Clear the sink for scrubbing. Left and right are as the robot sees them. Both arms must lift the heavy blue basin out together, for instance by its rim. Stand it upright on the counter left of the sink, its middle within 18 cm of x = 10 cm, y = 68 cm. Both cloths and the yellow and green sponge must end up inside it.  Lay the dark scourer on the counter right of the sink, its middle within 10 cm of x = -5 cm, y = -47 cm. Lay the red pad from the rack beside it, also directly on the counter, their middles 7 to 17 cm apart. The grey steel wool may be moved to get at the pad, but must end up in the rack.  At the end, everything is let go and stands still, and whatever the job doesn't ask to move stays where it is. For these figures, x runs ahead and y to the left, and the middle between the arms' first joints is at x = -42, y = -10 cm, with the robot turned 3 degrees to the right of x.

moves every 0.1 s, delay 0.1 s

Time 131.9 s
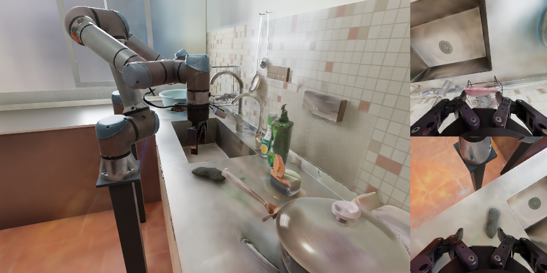C524 R490600425500600500528500596087 L503585621557582502495501600078

L490497497
L491498497
L492498497
L493499498
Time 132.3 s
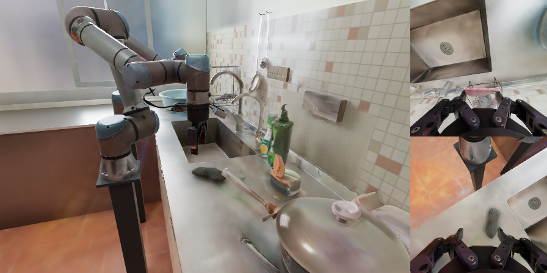C524 R490600425500600500528500596087 L501584620557582502495501600078

L494499498
L495499498
L495499498
L496499498
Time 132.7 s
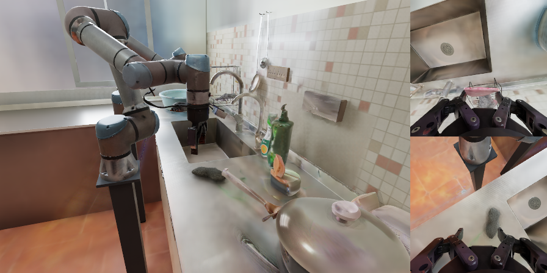C524 R490600425500600500528500596087 L499584620557582502495501600077

L496499498
L496499498
L496499498
L496499499
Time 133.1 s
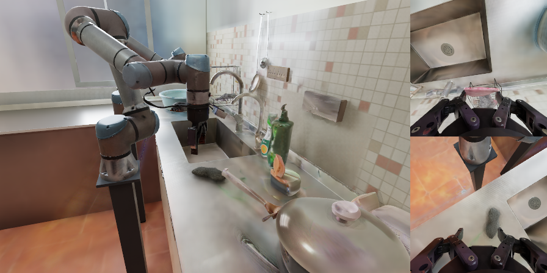C524 R490600425500600500528500596087 L498584619557582502495501600077

L496499499
L496500499
L496500498
L496500498
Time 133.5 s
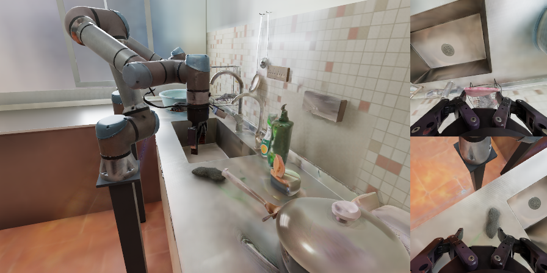C524 R490600425500600500528500596087 L497583619557582502495501600077

L497500498
L497500499
hold
hold
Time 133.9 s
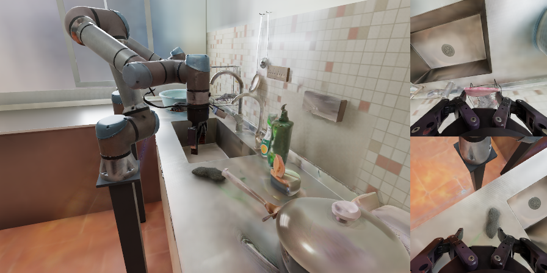C524 R490600425500600500528500596087 L497583619557582502495501600077

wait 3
L501501491500502501490
L504502467500505500490
L506504434500511498490
L504506398499516496490
L498507370499521494490
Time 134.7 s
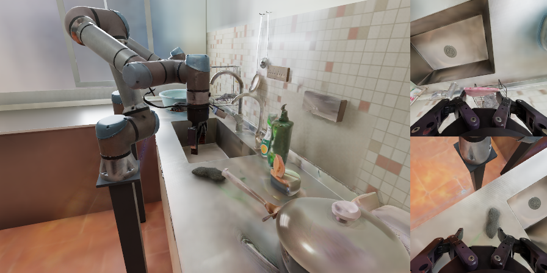C524 R490600425500600500528500596087 L497584609557582499500501600077

L496505392499518495490
L488506385498519495490
L481506387498519495490
L476506392497519495490
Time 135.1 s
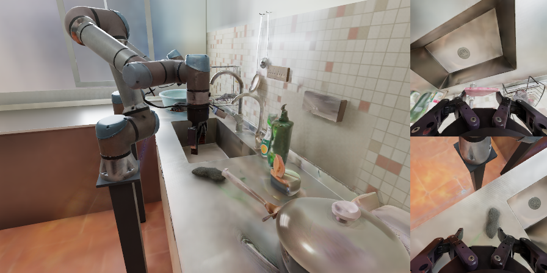C524 R490600425500600500528500596087 L495585581560579488517502599077

L477505410497516496490
L482503438498511497490
L489501463499507498490
L494500481499504499490
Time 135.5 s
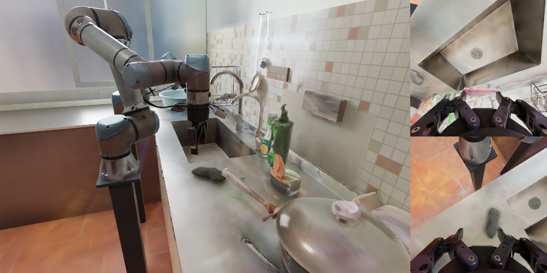C524 R490600425500600500528500596087 L490587561560577479529504596077

L497500491
L499500496
L500500498
hold
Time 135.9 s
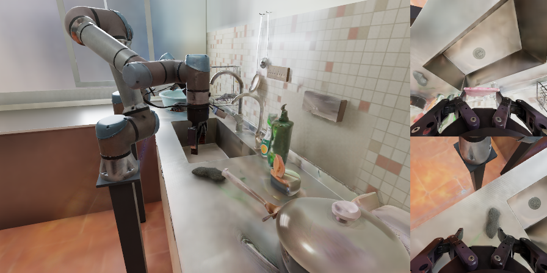C524 R490600425500600500528500596087 L489587558560577478531504595077

hold
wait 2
L503500496
L511499484500503499490
L524498465500508498490
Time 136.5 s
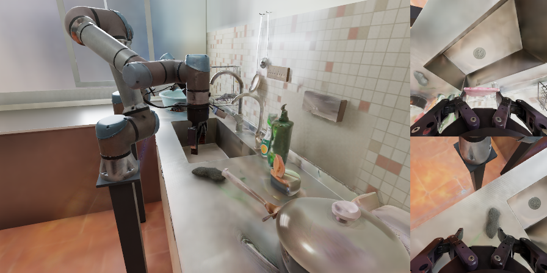C524 R490600425500600500528500596087 L490587558560577477531504595077

L538499441499514497490
L551502417499520496490
L561509394498526495490
L549509412498521496490
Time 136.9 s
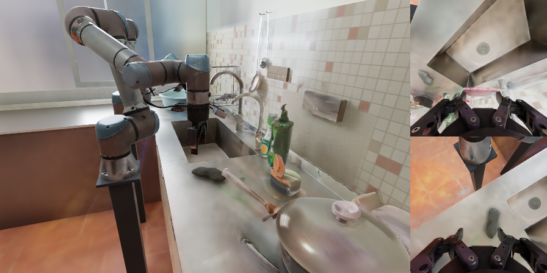C524 R490600425500600500528500596087 L499587543558575469543504590077

L552518398498524495490
L552529386498526494490
L541525407498522495490
L541537393498525494490
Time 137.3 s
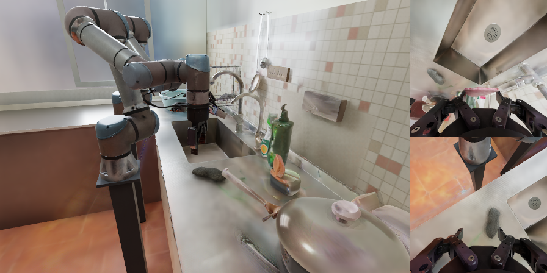C524 R490600425500600500528500596087 L511592518554572457560503580077

L538548385497527493490
L529541407497522494490
L525551399497524493490
L519559399497524492490
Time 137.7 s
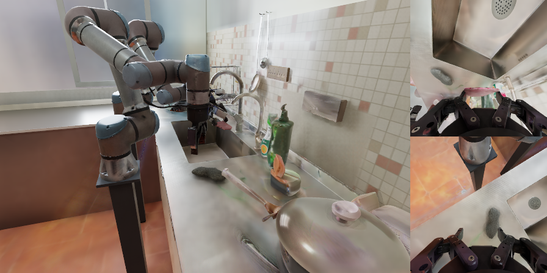C524 R490600425500600500528500596087 L519602493547569445575501566077

L514567397497525491490
L508569403497524491490
L503563417497521492490
L499550438497516494490
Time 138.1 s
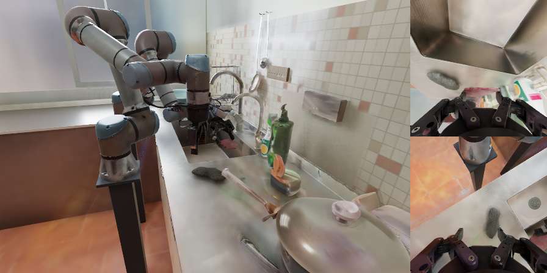C524 R490600425500600500528500596087 L522617470540564434587497550077

L498533460498511496490
L498520476499506498490
L499510488499503499490
L500504493
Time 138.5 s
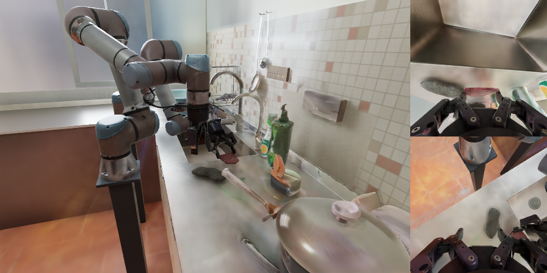C524 R490600425500600500528500596087 L522625461536562430591495542077

L500502497
L500500498
hold
hold
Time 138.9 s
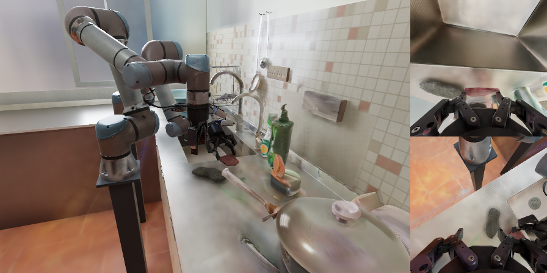C524 R490600425500600500528500596087 L522626460536561429591495542077

L500505500
L500512500
L500518500
L500521500
L500521500
L500516501501500500514
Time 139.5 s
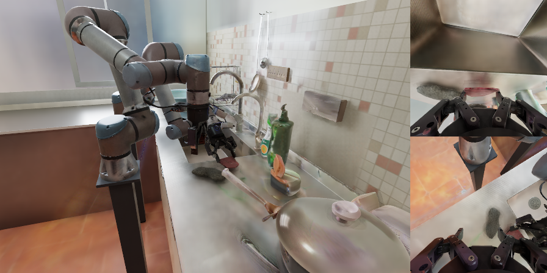C524 R490600425500600500528500596087 L522630459536561429591495542077

L500511501501500500510
L500506501500500500510
L500503501500500500510
L500501501500500500508
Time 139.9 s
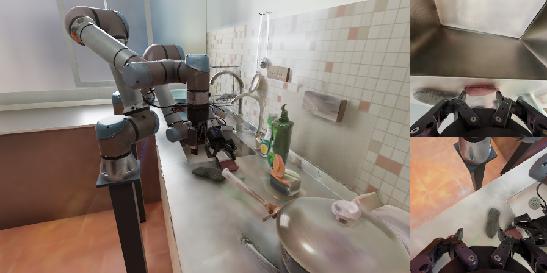C524 R490600425500600500528500596087 L522632459536561430591495542088

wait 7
L500494500
L500487499
L500482499
L500478499
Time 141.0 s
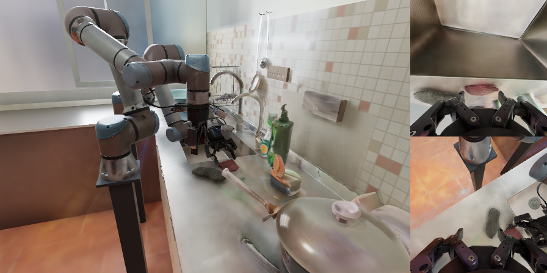C524 R490600425500600500528500596087 L522631460536562430591495542088

L500482500
L500481500
L500480500
L500478500
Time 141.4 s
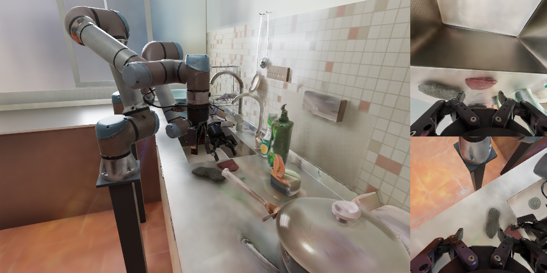C524 R490600425500600500528500596087 L522626460536562430591495542088

L500476499
L500481499
L500486499
L500492499
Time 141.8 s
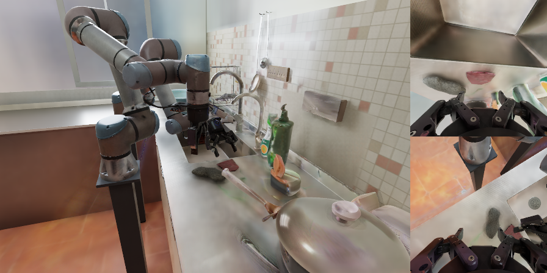C524 R490600425500600500528500596087 L522621460536562430591495542088

L500496500
L500498500
hold
hold
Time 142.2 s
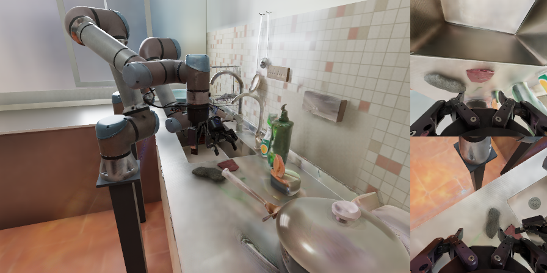C524 R490600425500600500528500596087 L522620460536562430591495542088

hold
hold
hold
hold
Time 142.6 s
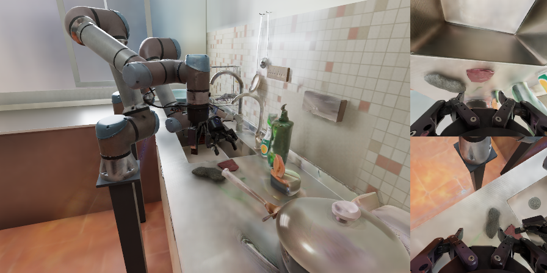C524 R490600425500600500528500596087 L522620460536562430591495542088

hold
hold
hold
hold
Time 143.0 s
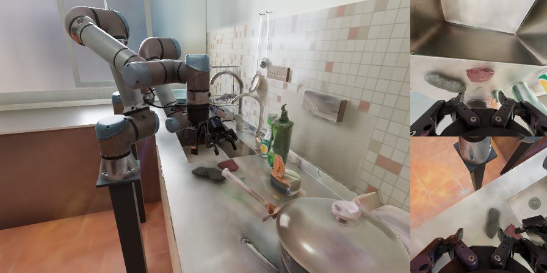C524 R490600425500600500528500596087 L522620460536562430591495542088

hold
hold
hold
hold
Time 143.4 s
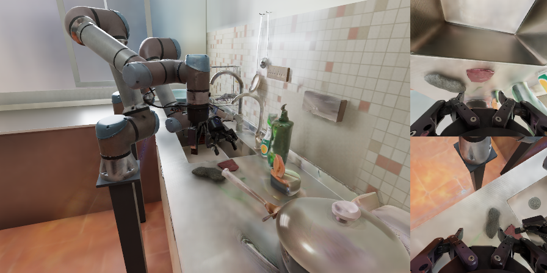C524 R490600425500600500528500596087 L522620460536561430591495542088

done
